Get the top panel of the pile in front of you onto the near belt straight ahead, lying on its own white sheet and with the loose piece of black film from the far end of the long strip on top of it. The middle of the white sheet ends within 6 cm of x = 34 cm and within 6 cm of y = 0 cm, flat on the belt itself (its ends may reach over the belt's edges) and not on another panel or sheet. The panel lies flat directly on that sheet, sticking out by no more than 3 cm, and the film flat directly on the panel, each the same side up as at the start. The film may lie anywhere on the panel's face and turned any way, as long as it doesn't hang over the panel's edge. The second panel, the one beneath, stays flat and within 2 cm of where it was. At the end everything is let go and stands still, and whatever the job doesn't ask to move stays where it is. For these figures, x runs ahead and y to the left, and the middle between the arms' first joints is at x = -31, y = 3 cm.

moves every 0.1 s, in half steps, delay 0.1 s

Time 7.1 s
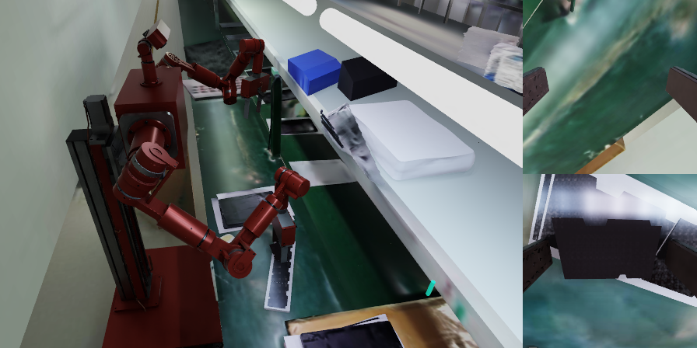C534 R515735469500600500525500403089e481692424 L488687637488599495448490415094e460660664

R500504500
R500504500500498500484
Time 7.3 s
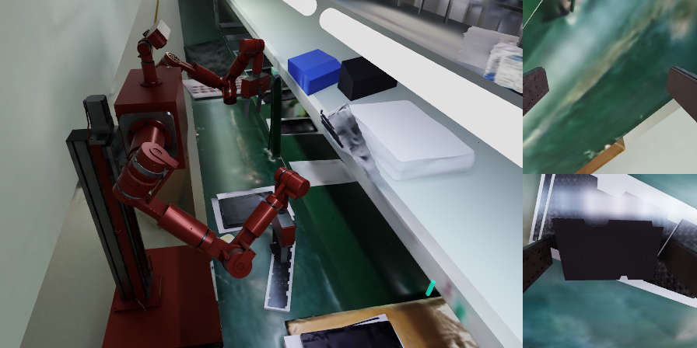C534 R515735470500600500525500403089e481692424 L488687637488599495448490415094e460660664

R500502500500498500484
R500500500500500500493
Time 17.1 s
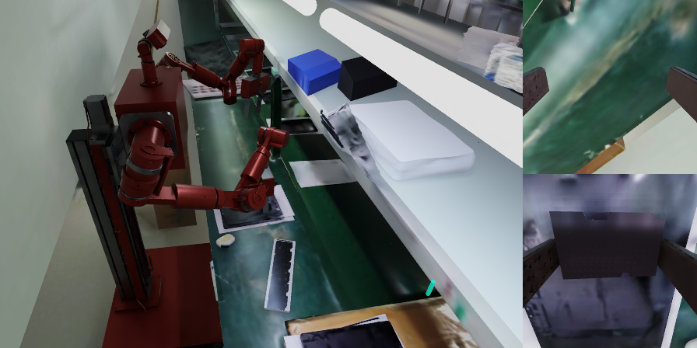C534 R501731526500600500522500403076e483678466 L488687637488599495448490415094e460660664

R500508500
R500510500
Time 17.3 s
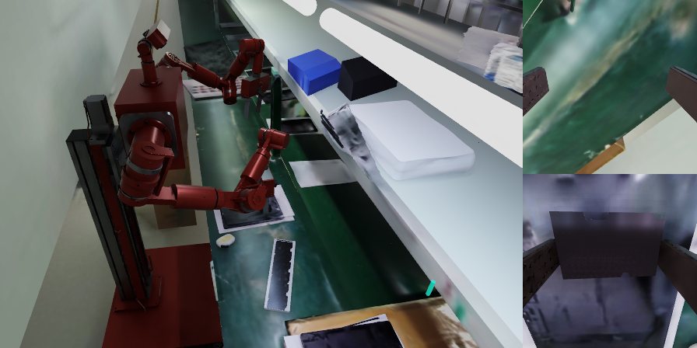C534 R501732526500600500522500403076e483678466 L488687637488599495448490415094e460660664

R500506500500500500514
R500502500500500500512
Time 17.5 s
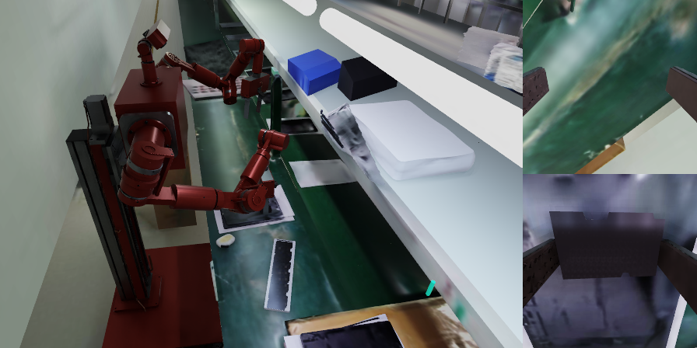C534 R501733526500600500522500403080e483679465 L488687637488599495448490415094e460660664

hold
hold
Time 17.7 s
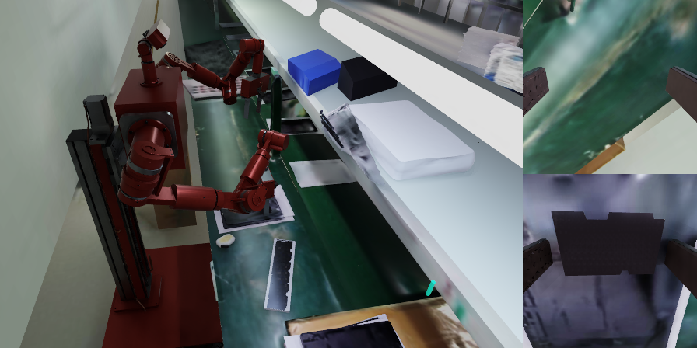C534 R501733526500600500522500403088e483679465 L488687637488599495448490415094e460660664

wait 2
R500490500500498500506
R500480500500500500506
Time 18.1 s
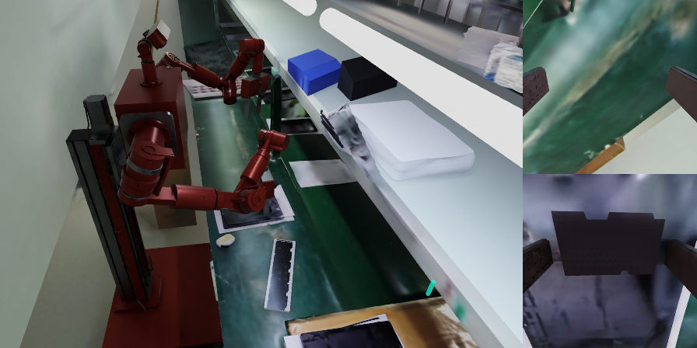C534 R501733526500600500522500403090e483679465 L488687637488599495448490415094e460660664

R500474502
R500472502
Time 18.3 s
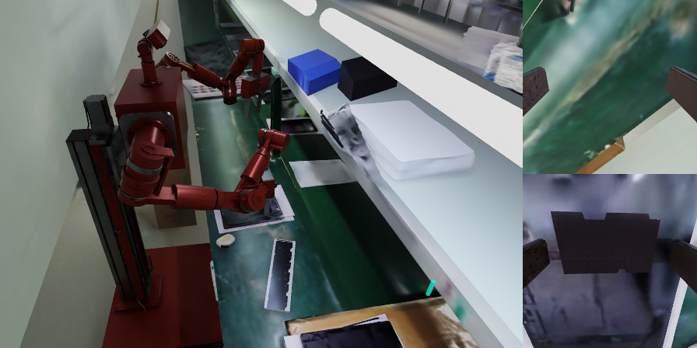C534 R501731525500600500522500403093e483678466 L488687637488599495448490415094e460660664

R500472500e497496510
R500480500e495500507
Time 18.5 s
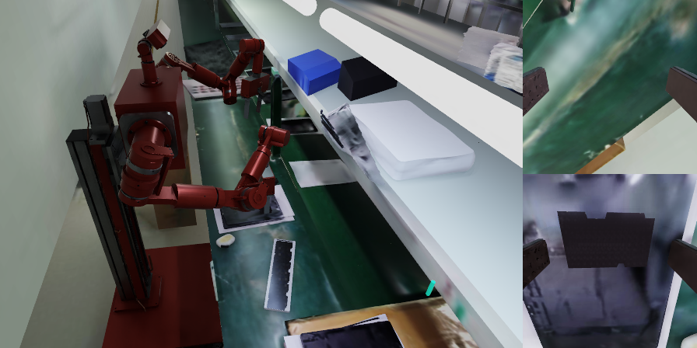C534 R502728525500600500522500402093e484677466 L488687637488599495448490415094e460660664

R498494500
hold
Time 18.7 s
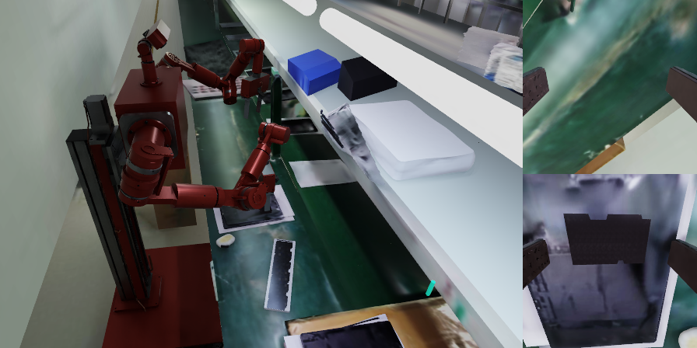C534 R502726525501600500522500402093e483676467 L488687637488599495448490415094e460660664

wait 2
R493502505504498503500e496504497
R471504520513492510500e487518494
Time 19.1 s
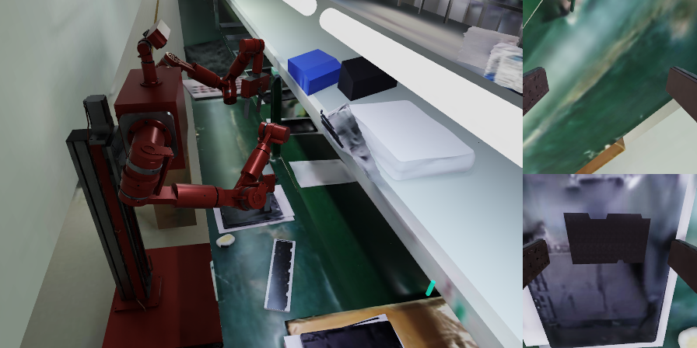C534 R501726526500600501522500402093e483677467 L488687637488599495448490415094e460660664

R442506536525486520500e473534492
R422502547538484528500e458550486
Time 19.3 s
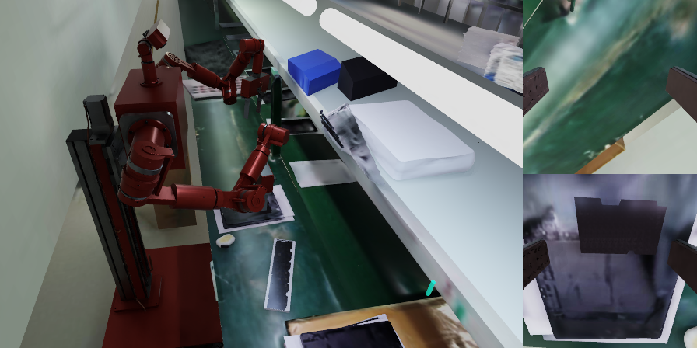C534 R497726528495600507526508404093e481679467 L488687637488599495448490415094e460660664

R416494552548484531500e442560481
R416480552558488533500e429566477
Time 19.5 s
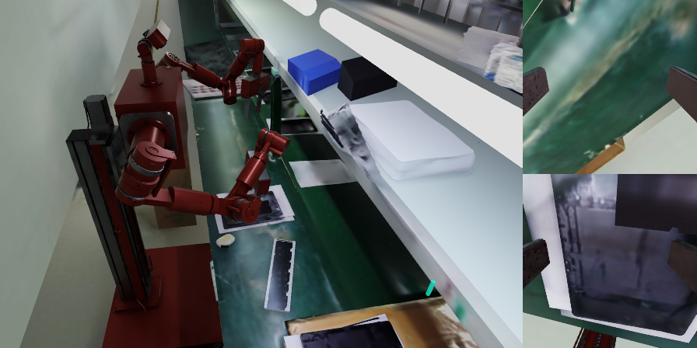C534 R488726534483596522531526409093e476685465 L488687637488599495448490415094e460660664

R431468542564494530500e417568472
R454460528567502524500e404564468
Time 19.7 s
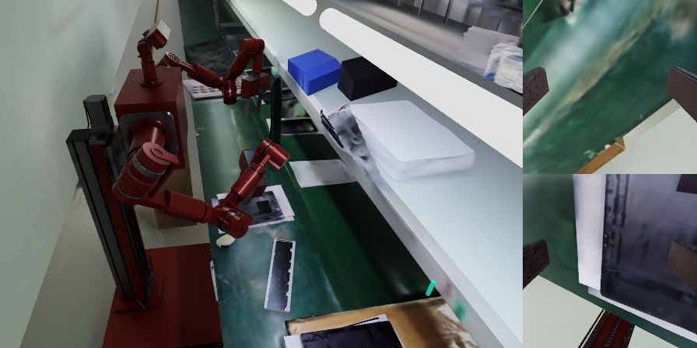C534 R480723539471586542530550419093e468692462 L488687637488599495448490415094e460660664

R479458503564514517500e396558467
R503464476559524511500e386550463
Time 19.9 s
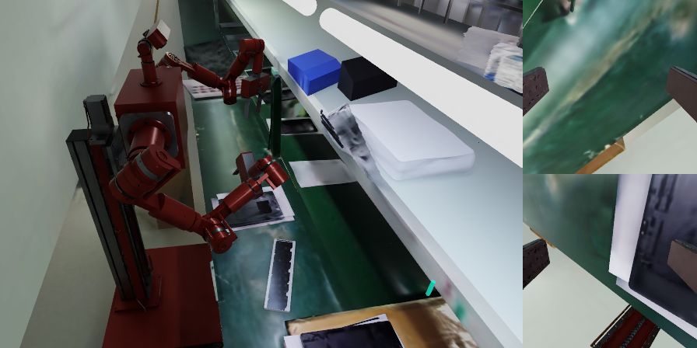C534 R476718542466570563524571434093e457699458 L488687637488599495448490415094e460660664

R521480451552532506500e384540461
R535494426541536498500e385528459
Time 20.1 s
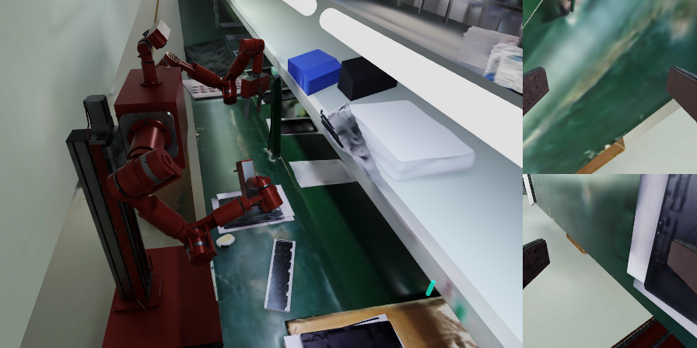C534 R477714538471553580517585450093e445704454 L488687637488599495448490415094e460660664

R538508406529540494500e390518462
R533518398518538490500e398508465
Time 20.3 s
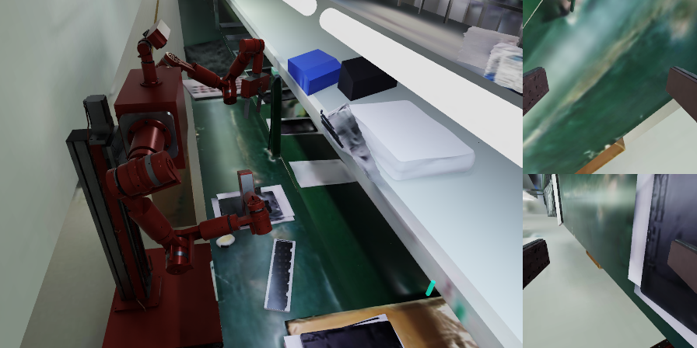C534 R482714530484541590512591461093e433707450 L488687637488599495448490415094e460660664

R523524398508534489500e410500469
R516522407502530488500e423496473
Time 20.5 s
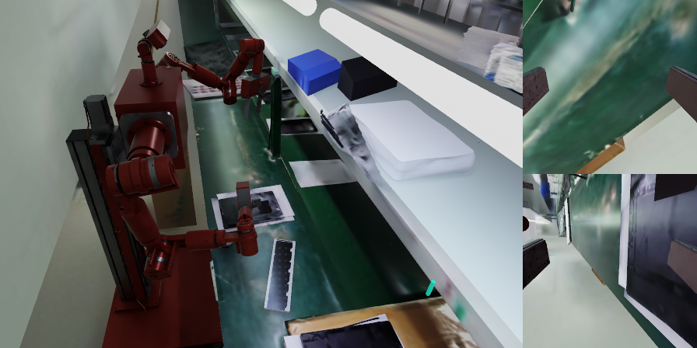C534 R485716519498536593510593464093e423708447 L488687637488599495448490415094e460660664

R511518427499522492500e446496480
R504512458499512496500e471496488
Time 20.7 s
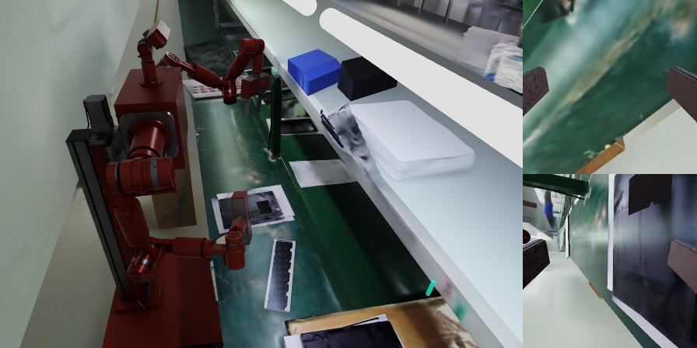C534 R486718510509536593510592463093e415707444 L488687637488599495448490415094e460660664

R500506484e491498495
hold
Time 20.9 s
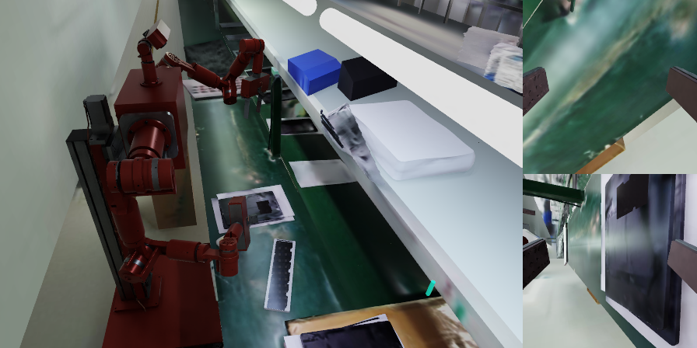C534 R487719506513536592510592463093e412707443 L488687637488599495448490415094e460660664

hold
hold
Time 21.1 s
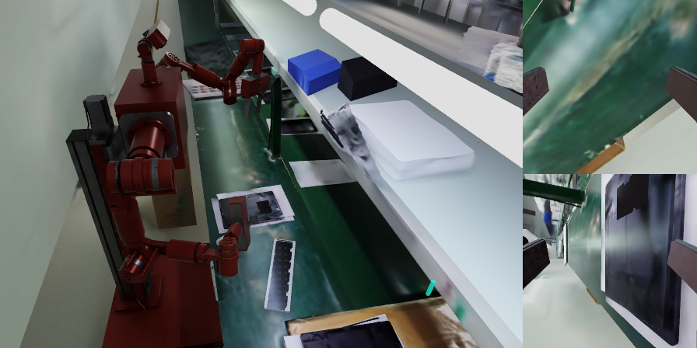C534 R487719506513536592510592463093e412707443 L488687637488599495448490415094e460660664

hold
L500504500504496501500e500500498
L500512500512488502500e505500497
L500520500520480501500e507500493
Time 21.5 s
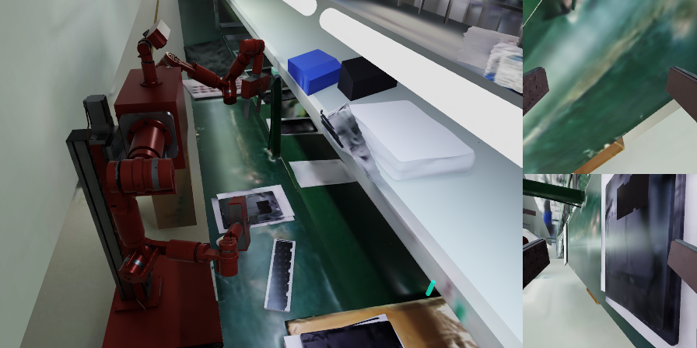C534 R487719506513536592510592463093e412707443 L488688637488599498450492414094e460660664

L500528500528474500500e510500489
L500532498535468497500e512500486
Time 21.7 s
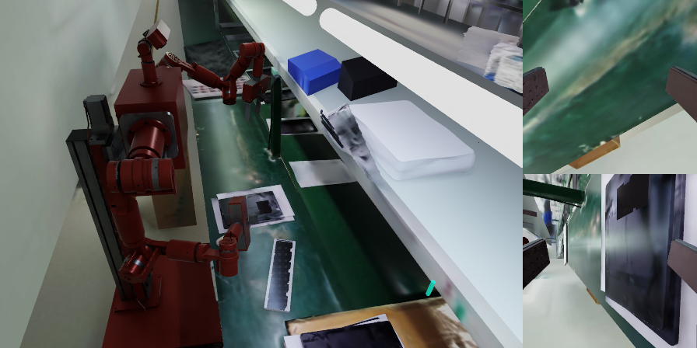C534 R487719506513536592510592463093e412707443 L488690638487599506458500409094e461660663

L500532498535468493500e512502484
L500528498532472490500e512502484
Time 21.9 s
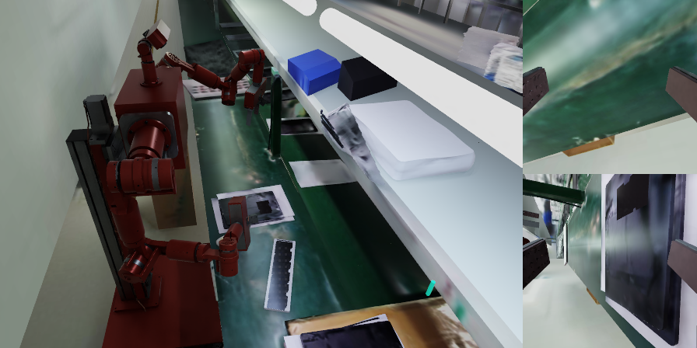C534 R487719506513536592510592463093e412707443 L488693637488598517470513405094e463660662

L500524498528476488500e510502485
L500518498522482489500e508502489
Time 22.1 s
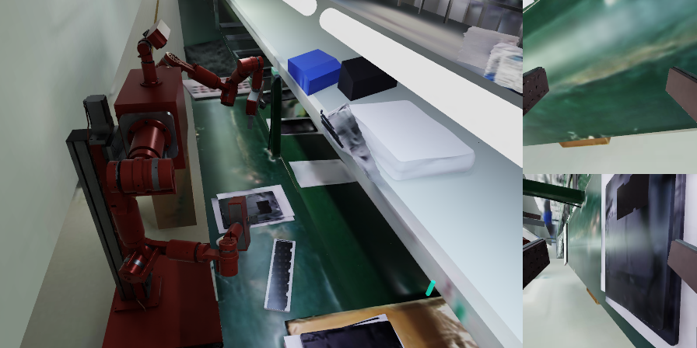C534 R487719506513536592510592463093e412707443 L488696637489596527481525405094e464660660

L500510498511490494500e505502493
L500504500e500502498
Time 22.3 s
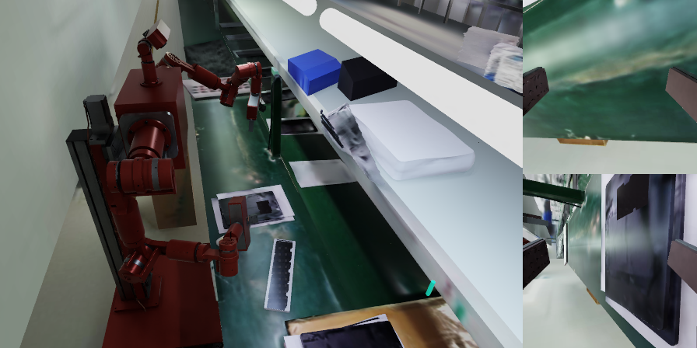C534 R487719506513536592510592463093e412707443 L488698637491594533488532406094e465660659

hold
hold
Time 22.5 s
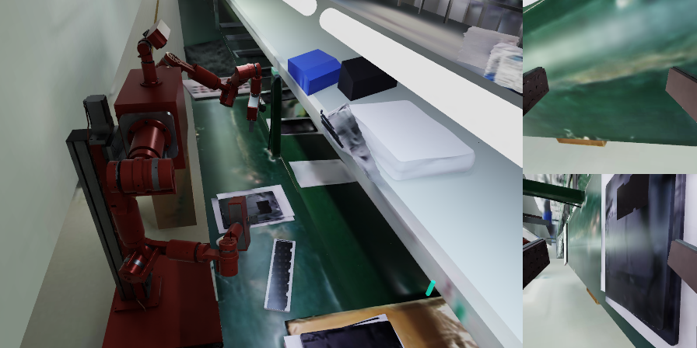C534 R487719506513536592510592463093e412707443 L488698637491594534489533406094e465660659

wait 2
L501516476494504501500e499514490
L505554412473510504500e498550459
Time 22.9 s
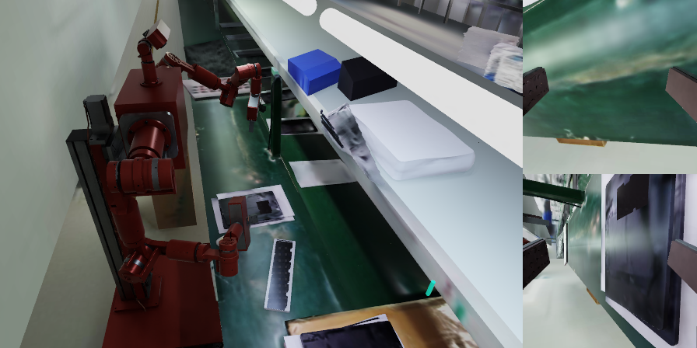C534 R487719506513536592510592463093e412707443 L488699636492594533489532406094e465661658

L501592330450518507500e487592421
L487608268434520507500e470620388
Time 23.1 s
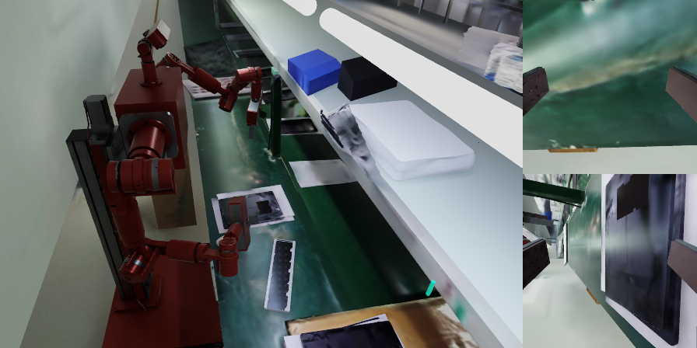C534 R487719506513536592510592463093e412707443 L489706623492597521483519403094e464668652

L472596233424516509500e449628367
L466568232422508509500e430616358
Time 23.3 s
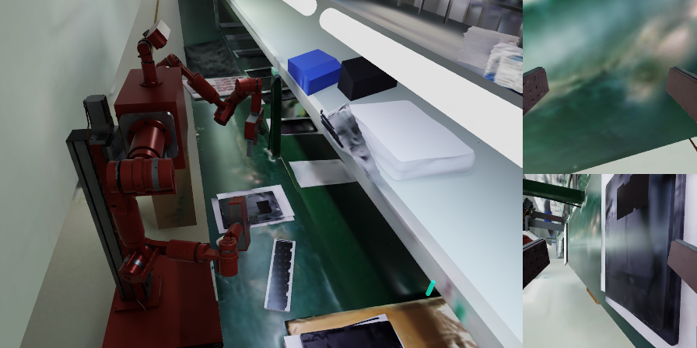C534 R487719506513536592510592463093e412707443 L487717597490599495475493403094e460681640

L467536269430500506500e422590369
L472514320445494506500e429562393
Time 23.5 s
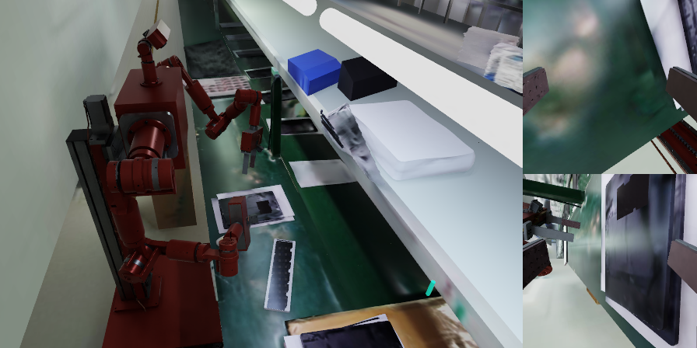C534 R487719506513536592510592463093e412707443 L484723569487594468474465410094e453692625

L483504396469494506500e455532435
L494500461490498503500e484510473
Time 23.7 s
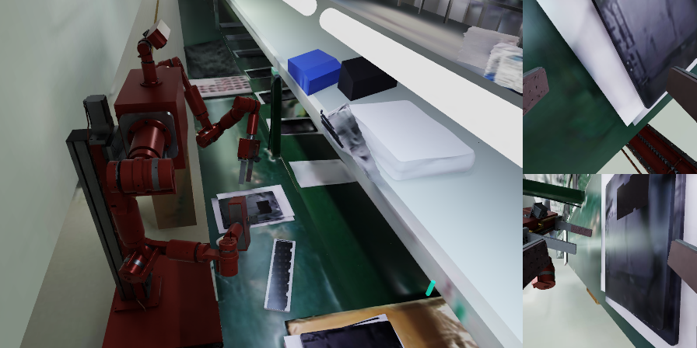C534 R487719506513536592510592463093e412707443 L482724553486586452476449417094e446698616

L499500494
hold
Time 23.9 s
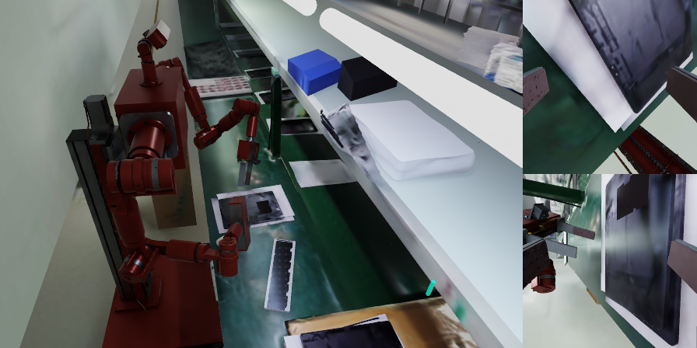C534 R487719506513536592510592463093e412707443 L481724550485585449477447418094e445699613

hold
hold
R500502500 L500506500500500500481
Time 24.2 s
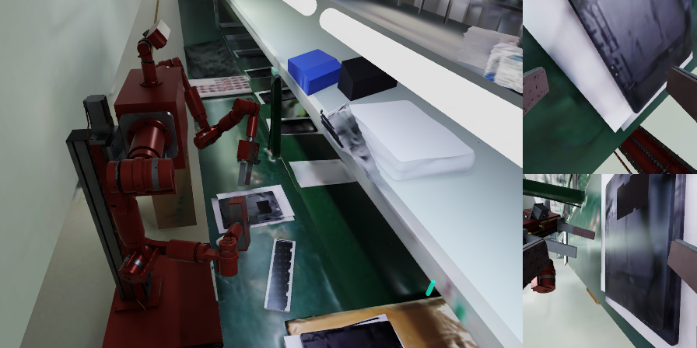C534 R487719506513536592510592463093e412707443 L481724550485585449477447418094e445699613

R500502502 L498514502500500500481
R500504502 L497518504500500500473
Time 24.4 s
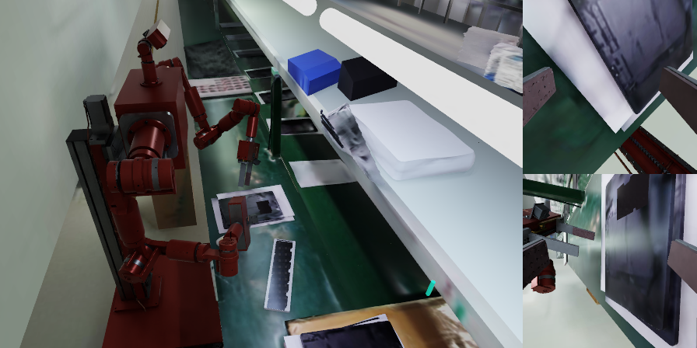C534 R487719506513536592511592463093e412707443 L481725550486585449477447418081e444699613

R500504500e495502481 L497518504500500500479e499502534
R500504500e493502477 L498514502500500500473e502500539
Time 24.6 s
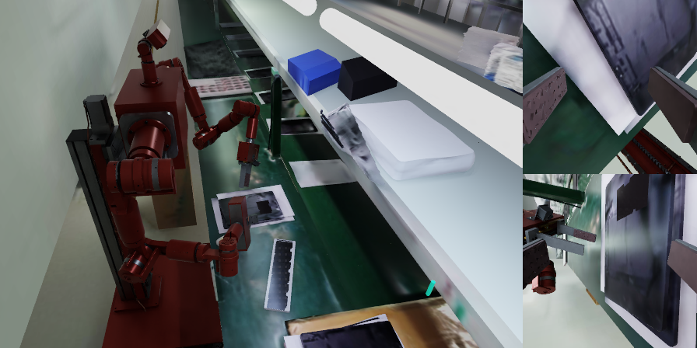C534 R487719506514536592511592462093e412707442 L481727550486585449477447418062e443699615

R498504500 L495514503500502500479
L499510504500500500492
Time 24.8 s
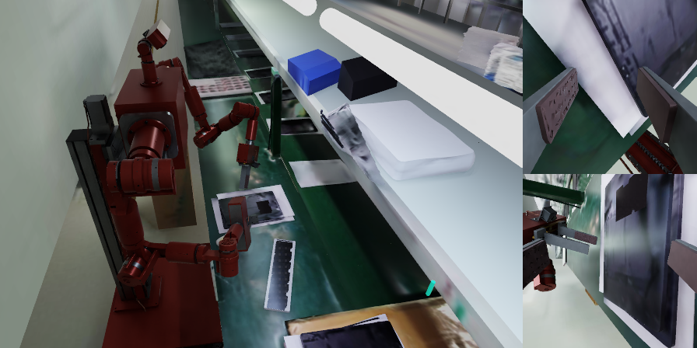C534 R487720506514536592512592462093e412707440 L481729550486585449477447418044e444699618

R500502500500502500500 L500508502500500500478
R500504500 L498510502500500500479
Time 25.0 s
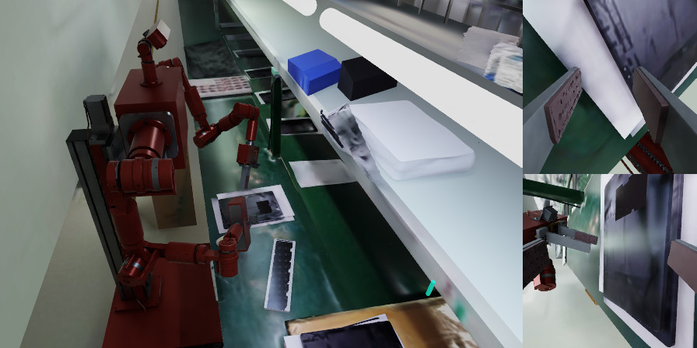C534 R487720506514536592511592462093e412707440 L481729551486585449477447418034e443699619

Re496502485 L498512502500500500492e499500520
Re496502483 L498508500e503498521
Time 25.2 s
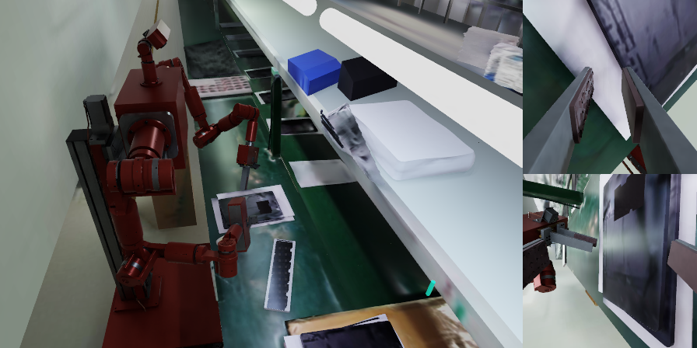C534 R487720506514536592511592462093e411707440 L480730551486585449477447419021e443700620

L498506502500500500479
R500502500 L500506502500500500480
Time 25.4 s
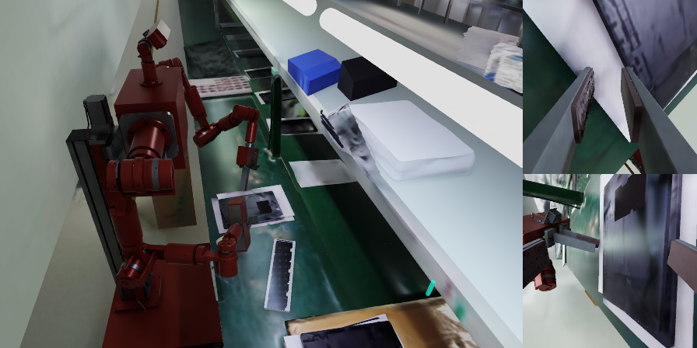C534 R487720506515536592512592462093e411707438 L480731551486585449477447418013e443700622

L500506502500500500495
R500502500 L500506502
